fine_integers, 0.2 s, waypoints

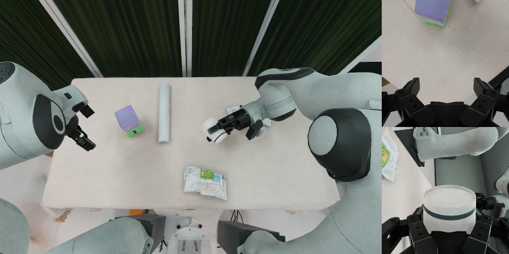R 390 -26 151, -54 84 -2, 6 6 100, 62. L 310 390 248, 0 0 -100, -64 -77 1, 85. Camera 123 34 872, 38 2 -93, 8 -100 1
38971,-2557,15125,4725,-19107,-18319,6195,31010,38961,24769,29481,-10714,-45,8470

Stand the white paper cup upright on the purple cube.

39835,3331,16158,7687,-18890,-20974,6200,31004,38978,24753,29483,-10713,-46,8466
